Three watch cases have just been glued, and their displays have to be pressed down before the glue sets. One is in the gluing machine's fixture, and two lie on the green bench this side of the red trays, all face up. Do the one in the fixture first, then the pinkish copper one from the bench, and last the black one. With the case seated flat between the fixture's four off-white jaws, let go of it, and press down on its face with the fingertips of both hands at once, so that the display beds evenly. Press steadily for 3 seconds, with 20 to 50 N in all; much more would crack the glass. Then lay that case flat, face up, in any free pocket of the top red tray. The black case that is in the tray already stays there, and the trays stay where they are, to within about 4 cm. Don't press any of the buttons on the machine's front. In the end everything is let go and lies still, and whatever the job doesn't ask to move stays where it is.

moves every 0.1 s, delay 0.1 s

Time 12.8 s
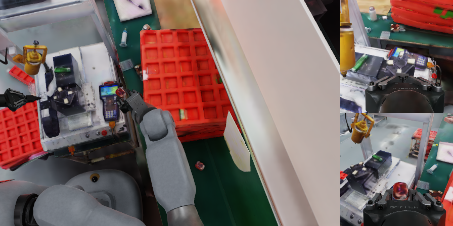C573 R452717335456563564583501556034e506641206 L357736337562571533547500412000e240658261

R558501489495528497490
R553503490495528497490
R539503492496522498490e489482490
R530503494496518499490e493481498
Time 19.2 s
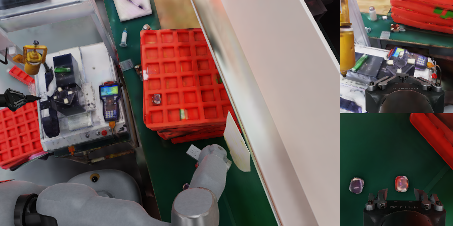C573 R530780268500600499557500582059e507628228 L357736337562571533547500412000e240658261

R500501504
R499499506
R499499506
R499499505
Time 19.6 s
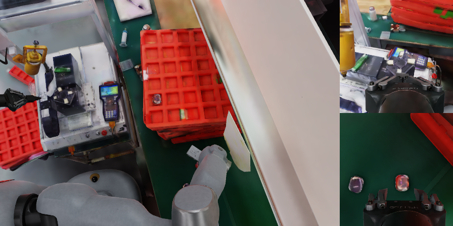C573 R530781267501600499557501582059e507628229 L357736337562571533547500412000e240658261

R499499505
R499499504
R499500502
hold
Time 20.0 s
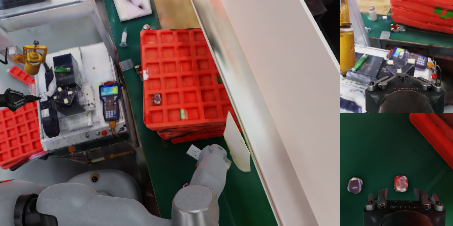C573 R530781268501600500557500582059e507628229 L357736337562571533547500412000e240658261

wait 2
R500506501500499500494
R500512501500498500494
R500517500500498500495
R501519498
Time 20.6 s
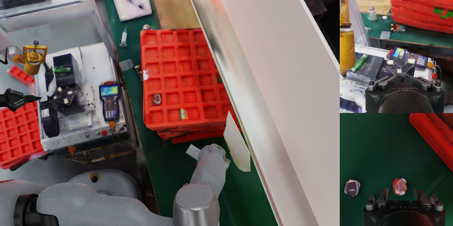C573 R530784270500600500556500583054e508630230 L357736337562571533547500412000e240658261

R501517498
R501513498
R502508498
R502506498
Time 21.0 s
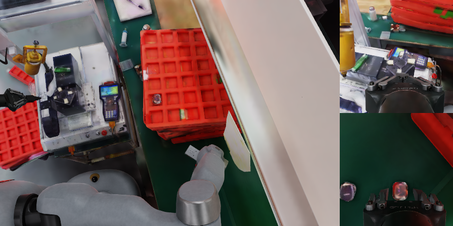C573 R529790270500600501556500583054e510635232 L357736337562571533547500412000e240658261

R502503498
R502502497
R502500497499500499460
R502500497499500499460
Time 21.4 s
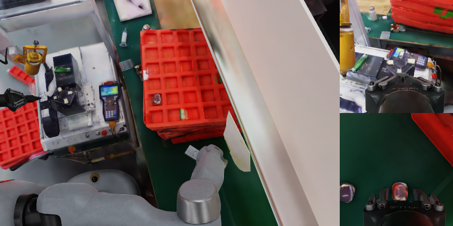C573 R529791270500600500556500583044e510636233 L357736337562571533547500412000e240658261

R502501499500500500460
R502501499500500500466
R502501499500500499466
R502501499500500499466
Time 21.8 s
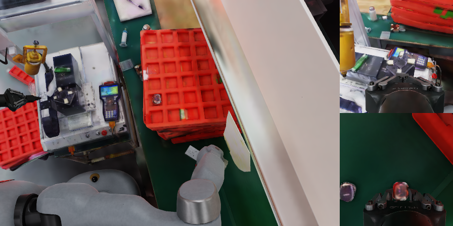C573 R529791270500600500556500583034e510635232 L357736337562571533547500412000e240658261

R502495499
R502489499
R500475500
R497464502
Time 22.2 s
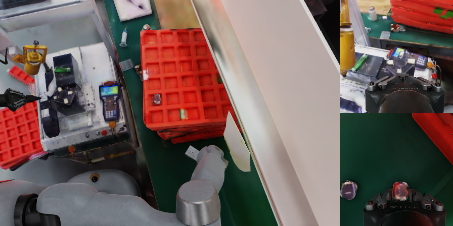C573 R529786269500600500556500583034e508631231 L357736337562571533547500412000e240658261

R486453506500499500490
R476447508500498500490e480457489
R464444512501496500490e475454489
R460443510500496500490
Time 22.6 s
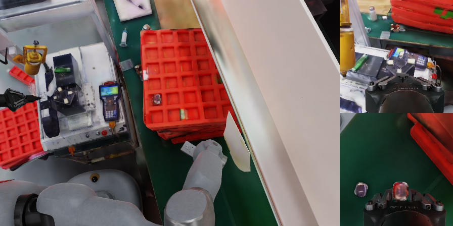C573 R523769272500600500554500584034e502619226 L357736337562571533547500412000e240658261

R456443511500496501490
R458443513500496500490
R458443513500496499490
R458443513501495500490
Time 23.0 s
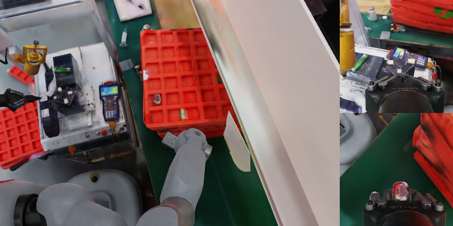C573 R504743276500600499550501587034e489602218 L357736337562571533547500412000e240658261

R457444513501495500490e465471484
R458445514500496499490e465474486
R452456518500496499490
R446465524501495499490
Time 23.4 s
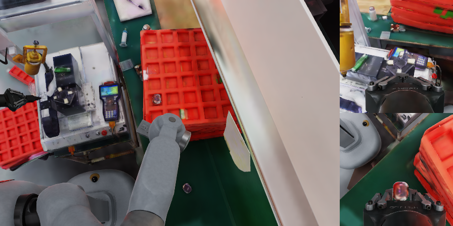C573 R489724281500600500546500589034e479594214 L357736337562571533547500412000e240658261

R440483528500495499490
R440497532500496499490
R438510532499495500490
R439514533499495500490e500493566
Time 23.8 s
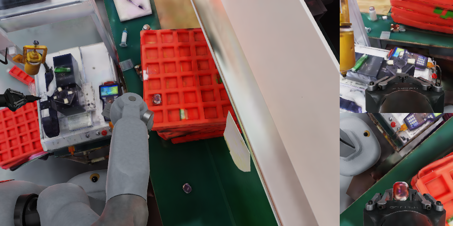C573 R463719295501600501542499591034e479592225 L357736337562571533547500412000e240658261

R439516533499496501490e489490573
R444516532499496499490
R443516533499496499490
R440516534499496500490e466498572
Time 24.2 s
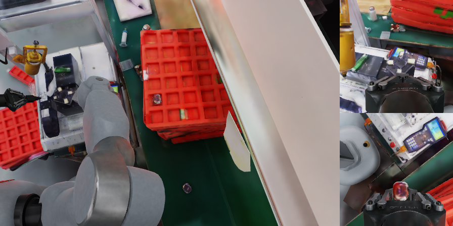C573 R441725308500600500539500592034e476591249 L357736337562571533547500412000e240658261

R441516535500496500490e450494568
R443516535500496498490
R442516534499496499490
R441516536500496500490
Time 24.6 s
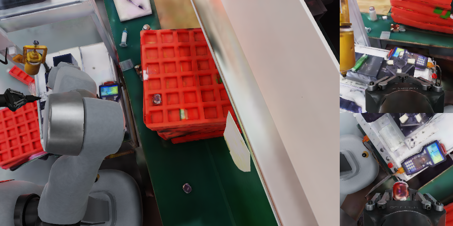C573 R414732323500600500534500594035e457591277 L357736337562571533547500412000e240658261

R441516537e433507542
R440516536500497499490e427508536
R446516534501497498490
R450517529500498500490
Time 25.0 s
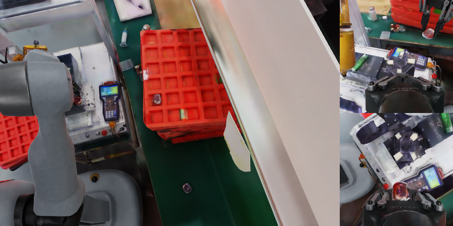C573 R391738337500600500532500595035e435596293 L357736337562571533547500412000e240658261

R460517521
R467517516
R475515510
R479513507
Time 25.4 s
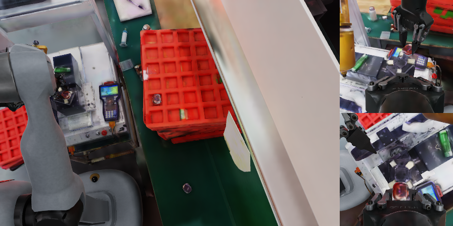C573 R377745344500600500531500595035e424604301 L357736337562571533547500412000e240658261

R486509504
R491506502
R496503500
R498501499
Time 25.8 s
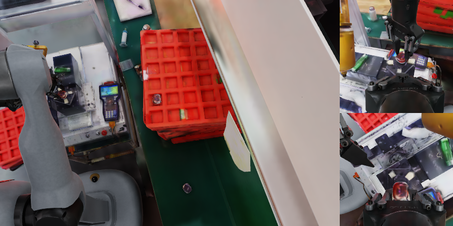C573 R374747345500600500530500595035e420607303 L357736337562571533547500412000e240658261

hold
hold
R497502499
R495504500
R496503500
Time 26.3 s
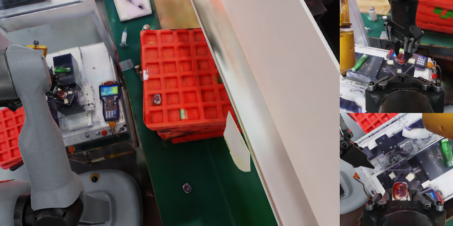C573 R373748345500600500530500595035e420607304 L357736337562571533547500412000e240658261

R498504500
R498506500
R498507499
R499506500
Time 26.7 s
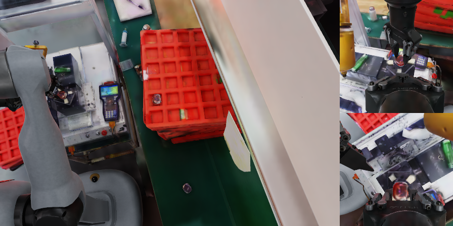C573 R372750345500600500530500595035e419609305 L357736337562571533547500412000e240658261

R499505500
R500504500
R500502500
hold
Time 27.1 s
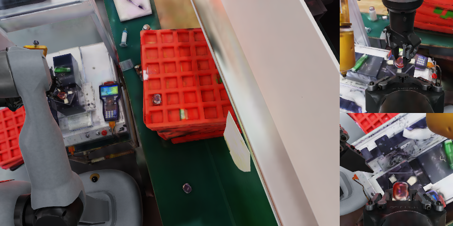C573 R372751345500600500530500595035e418610305 L357736337562571533547500412000e240658261

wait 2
R501501500500499499515
R501501500500499499515
R500494500501500504514 L505503503
R500488499502500508505 L510506506e509492515
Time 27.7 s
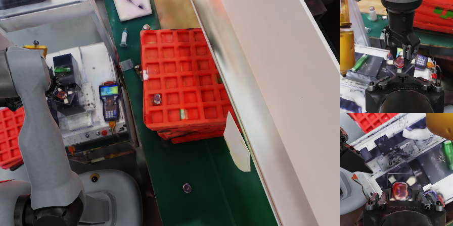C573 R371751345498600500530500596048e422609305 L358737337562571533546501411000e241658263

R502486499505500516500 L519512511e516494526
R502489498507500522500 L523516517
R507495493506501525460e579508493 L522517515
R507499492507500525460e579520493 L517516513
